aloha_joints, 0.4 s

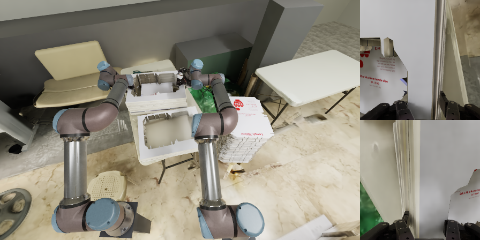R joints 94 -24 28 -114 -69 5, 936 0 117, 29 37 -88, -12 93 35, 54. L joints 95 -34 45 -112 -110 -6, 880 419 111, 21 -33 -92, -13 93 -36, 54. Camera -74 -39 958, 62 4 -79, 3 -100 -2
[1.653, -0.591, 0.777, -1.948, -1.918, -0.105, 0.61, 1.648, -0.420, 0.492, -1.988, -1.213, 0.094, 0.61]

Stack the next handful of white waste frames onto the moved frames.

[1.651, -0.591, 0.771, -1.940, -1.919, -0.099, 0.14, 1.648, -0.421, 0.486, -1.979, -1.210, 0.088, 0.15]
